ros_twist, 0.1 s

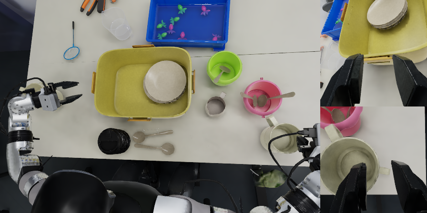R 171 -479 169, 54 2 -84, 4 -100 0, 33. L 320 202 200, 35 -80 -48, -86 -7 -51, 33. Camera 149 -200 874, 16 18 -97, 1 -98 -18

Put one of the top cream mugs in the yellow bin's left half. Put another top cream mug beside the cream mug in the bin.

right_twist: {linear: {x: 0.000, y: 0.000, z: 0.000}, angular: {x: 0.00, y: 0.00, z: 0.00}}
right_gripper: {position: 0.034}
left_twist: {linear: {x: -0.016, y: 0.114, z: -0.015}, angular: {x: -0.23, y: 0.35, z: 0.62}}
left_gripper: {position: 0.032}
